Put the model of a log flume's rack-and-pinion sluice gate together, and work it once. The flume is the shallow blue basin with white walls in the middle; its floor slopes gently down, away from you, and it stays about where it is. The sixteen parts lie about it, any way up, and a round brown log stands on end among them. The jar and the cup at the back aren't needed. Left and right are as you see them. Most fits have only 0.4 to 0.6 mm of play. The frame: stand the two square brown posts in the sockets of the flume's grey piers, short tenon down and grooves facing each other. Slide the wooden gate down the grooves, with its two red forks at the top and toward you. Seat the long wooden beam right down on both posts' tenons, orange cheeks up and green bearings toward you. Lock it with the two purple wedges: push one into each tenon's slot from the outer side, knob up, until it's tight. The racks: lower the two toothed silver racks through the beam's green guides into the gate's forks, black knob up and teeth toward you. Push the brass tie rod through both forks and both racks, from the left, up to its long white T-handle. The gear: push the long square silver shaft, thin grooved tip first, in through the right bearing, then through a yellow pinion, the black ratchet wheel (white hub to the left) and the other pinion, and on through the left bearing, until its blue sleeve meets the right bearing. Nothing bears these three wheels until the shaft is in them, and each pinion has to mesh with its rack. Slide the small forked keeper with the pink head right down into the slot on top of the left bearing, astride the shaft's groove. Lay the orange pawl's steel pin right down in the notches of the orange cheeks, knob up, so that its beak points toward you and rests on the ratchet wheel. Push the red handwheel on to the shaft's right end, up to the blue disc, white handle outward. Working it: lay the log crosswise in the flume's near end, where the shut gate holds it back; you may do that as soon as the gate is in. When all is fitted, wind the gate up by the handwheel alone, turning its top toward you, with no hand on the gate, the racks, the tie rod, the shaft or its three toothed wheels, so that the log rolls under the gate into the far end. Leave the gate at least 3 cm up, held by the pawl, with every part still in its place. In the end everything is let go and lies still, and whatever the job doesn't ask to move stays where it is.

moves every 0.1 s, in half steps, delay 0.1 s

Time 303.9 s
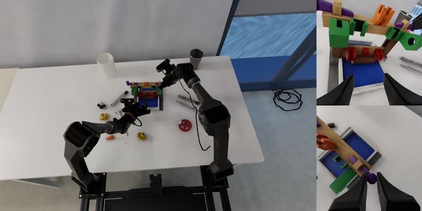C561 R504708402466587536571499570016 L472725378538546580591468474050

R494498500
R494498500
R494498500
R494498500
R497498500
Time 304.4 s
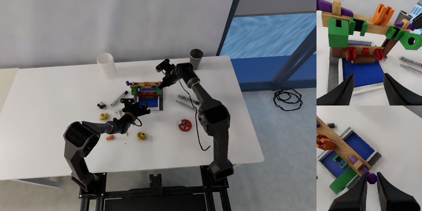C561 R504707402466587536571499570016 L472725378538546580591468474050

R497498500
hold
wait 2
R497498500501498501514
R497498500501498501510
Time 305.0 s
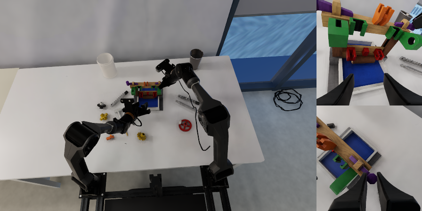C561 R504707402466587536572499570016 L472725378538546580591468474050

R497498500501498501507
R505500503
R505500503
R505500503
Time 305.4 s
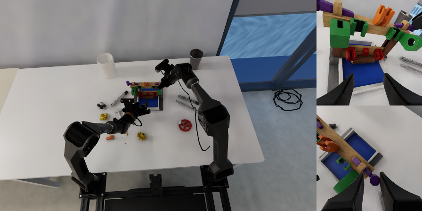C561 R503707402466587536571499570026 L472725378538546580591468474050

R516482497
R528464489500502497500
R531446481
R533434476
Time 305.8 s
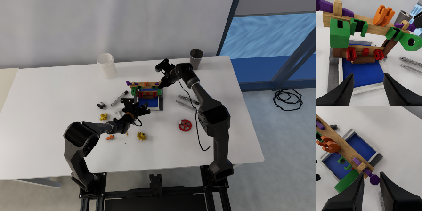C561 R503705401465586536571499571026 L472725378538546580591468474050

R518438460505510506500
R507450445511520512500
R500490428514528519500
R491522420518532527500
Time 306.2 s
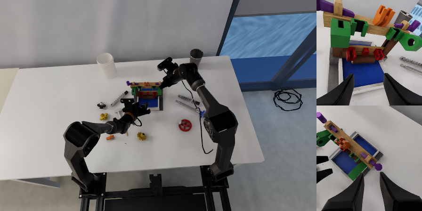C561 R504696394463583541574500567026 L472725378538546580591468474050

R501548411522532528500
R511558407524532530500
R521556409526532533504
R525554414529532536500
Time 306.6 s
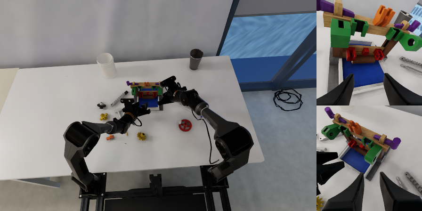C561 R504707375459571557585506553027 L472725378538546580591468474050

R528544427530528540500
R529534437532526542500
R517516447533518543500 L501472499
R507502456536512543500 L503446500
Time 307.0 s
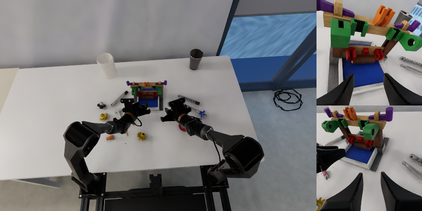C561 R508716362456552573590518541029 L472724378538546580591468474050

R504484459534508545500 L545426484489514499500
R504478459531504547500 L585412472480526499500
R505480463522500537500 L604418458473530508505
R504484472515498526500 L602428449468528518505
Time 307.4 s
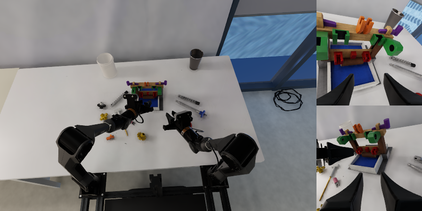C561 R509713356451529582586530541029 L480715376545552573589467469051

R501492483508498515500 L581436468473514530507
R498500491502498506500 L559440491479498537505
R499506496 L537442539496478541505
R500508497 L526454571505466541500
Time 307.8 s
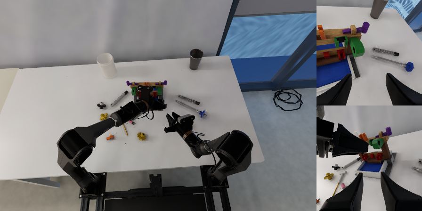C561 R509710354448519583583535544029 L496704372542567561590476465059

R500510497 L517464589511454533500
R500510497 L510468596518448527500
R500508497 L501482595522452518500
R500504497 L497496596522458513500
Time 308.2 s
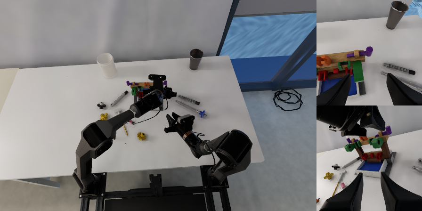C561 R509711354448520583583535543029 L502699388512567573599496487061

L493508573514474506500
L491512553507486502500
L488504529503492500500
L488494519503494500500
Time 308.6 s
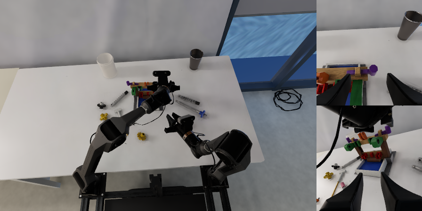C561 R509711354448520583583535543029 L502703397503564577600500496061

L490488509
L491486505
L491486505
L491488505
L491490505
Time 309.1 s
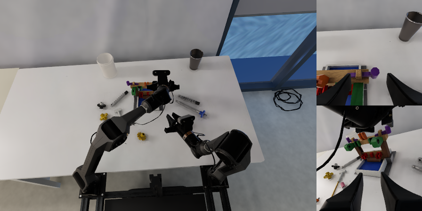C561 R509711354448520583583535543029 L502703398503563577600500496061

L493492504
L494494502
L499496501
hold
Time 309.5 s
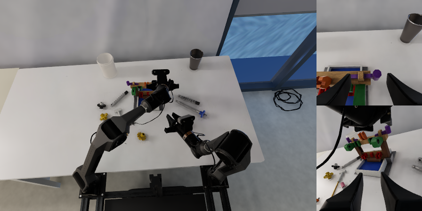C561 R509711354448520583583535543029 L501702398501563578600500498061

hold
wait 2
L503506503
L504514507503498500500
L503518513
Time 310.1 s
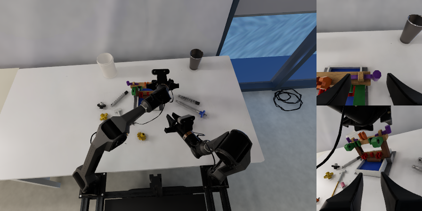C561 R509711354448520583583535543029 L501701399501562578600500498061

L503520516
L505518514
L505510512
L503510513
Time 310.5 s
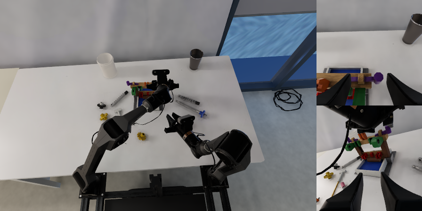C561 R509711354448520583583535543029 L501704401499562578600501500061

L505510514
L506512513
L508510509
L508506506
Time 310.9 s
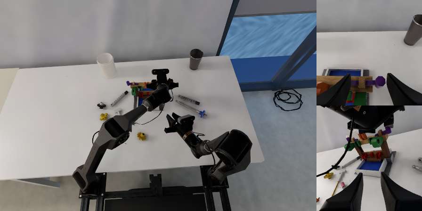C561 R509711354448520583583535543029 L500705402499562579600500501061

L508504503
L507504502
L507504502
L508504500
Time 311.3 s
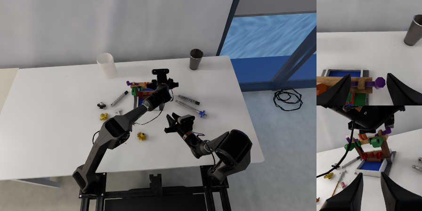C561 R509711354448520583583535543029 L501705403499562579600500501061

L506504500499504501473
L504504499499504501473
L503502500499502501486
L497502500499500499492
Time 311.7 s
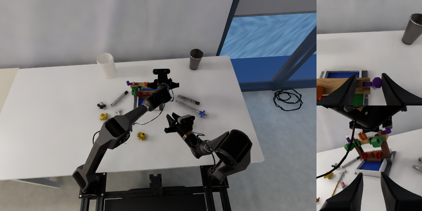C561 R509711354448520583583535543029 L502705403501561579600501497039

L492504500
L492504500
L492504500
L492504500
L492504500
L492504500
L494504500
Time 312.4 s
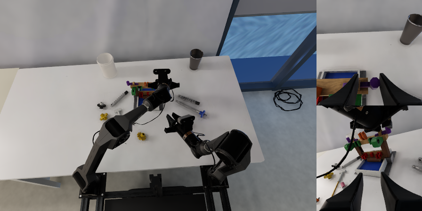C561 R509711354448520583583535543029 L503705403503561579600500497035

L496502501
L497502500
L497502500
L497502500
L497502500
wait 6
L499500499500500500505
L501500499500500500505
L500476497
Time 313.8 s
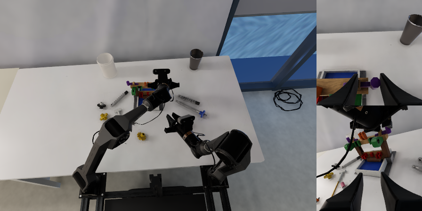C561 R509711354448520583583535543029 L502705403503561579600499497037

L500452497
R503480503 L501428499
R502458506501502499500 L503404503
R510446523499508487500 L490396501507518505500
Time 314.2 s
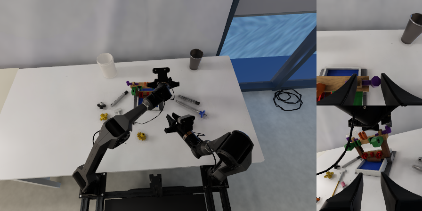C561 R509710353448521583583535543029 L501702402500564577600499500040

R520442544499514477500 L485402498507536505500
R532458560492516467500 L484438482507550505500
R539474565488516460500 L483458472508556503500
R534490566483508456500 L478478460513556499500
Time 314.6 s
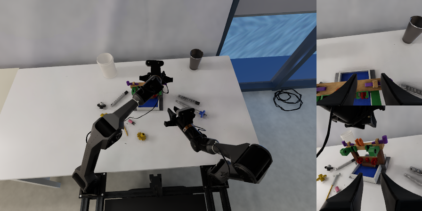C561 R512703359455529584589524539029 L492693401505567574599504489040

R530498564480500456500 L477492453514552495500
R526502562480490459500 L471504446517548493500
R523508559478484460500 L468514443520544490500
R528518558475480460500 L462526440526540487500
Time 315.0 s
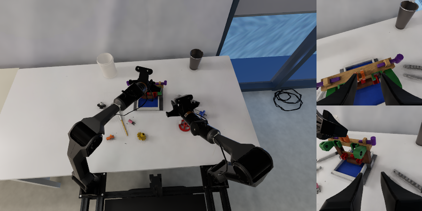C561 R517703371464550579592504539029 L480699391523567570594505465040

R534522556475478460500 L460534440529536485500
R545526554475474463505 L460538440532530482500
R552528550474472467505 L460538440532528482500
R561530545472472471500 L457526439536520484500
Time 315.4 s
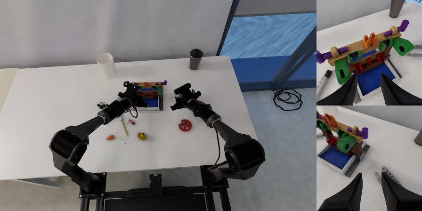C561 R523706379467566568586491550032 L468711380534562570589502455040

R570532540472474471500 L454514439537514481500
R585536532470472473500 L470494454535512485500
R595536525469470474500 L486478469531510486500
R603540513469466480500 L506464489526508490500
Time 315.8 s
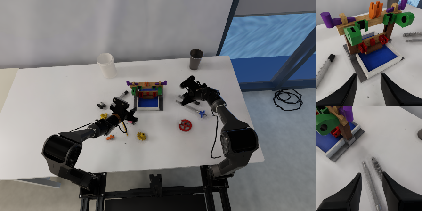C561 R537713386470582548574488566033 L457720368541553574587501451040

R604540506470464484500 L517460501523508493500
R601548499473458494500 L522460507519508494500
R592554496477456501500 L521462508517508495500
R562570498487460509500 L521464508517508495500
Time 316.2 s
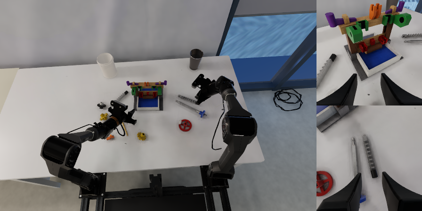C561 R552719387468590530560494580033 L456720368542550576587501451040

R531582505494466514500 L522464507517508495500
R501570510498480513500 L521470505514506495500
R485550513500492508500 L514480504509504498500
R488522513 L508488500
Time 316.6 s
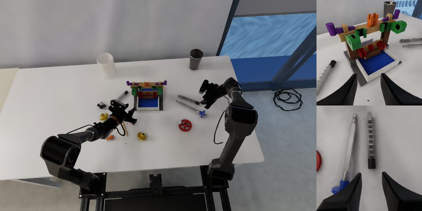C561 R558732386460590518544501590033 L458716368544545577586503449040

R492506512 L504494502
R495502510 L501496501
R495500507
R494500505
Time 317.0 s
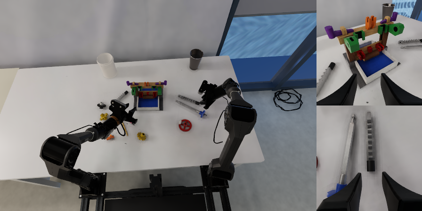C561 R558734387460590519544501590033 L459716368545544578586503449040

R494500505
R497500505
R497500503
hold
